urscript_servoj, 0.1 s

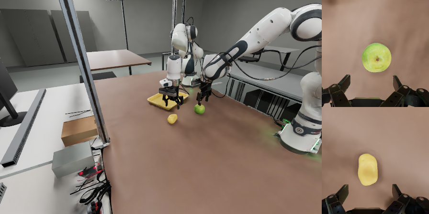R joints 32 40 15 -88 -13 128 20, 502 -26 104, 0 0 -100, 55 -84 0, 84. L joints -30 22 -33 -123 23 143 -5, 262 24 103, 0 1 -100, -96 -28 -1, 84. Camera 964 732 624, -38 -78 -50, -90 44 -1
servoj([0.5510, 0.6929, 0.2705, -1.5402, -0.2287, 2.2337, 0.3501]) # right
rq_move(0) # right
servoj([-0.5262, 0.3885, -0.5775, -2.1444, 0.4100, 2.4915, -0.0829]) # left
rq_move(0) # left

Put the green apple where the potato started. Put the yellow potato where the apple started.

servoj([0.5829, 0.8168, 0.2693, -1.3612, -0.2402, 2.1669, 0.3113]) # right
servoj([-0.5655, 0.4876, -0.5722, -2.0248, 0.4540, 2.4593, -0.0207]) # left
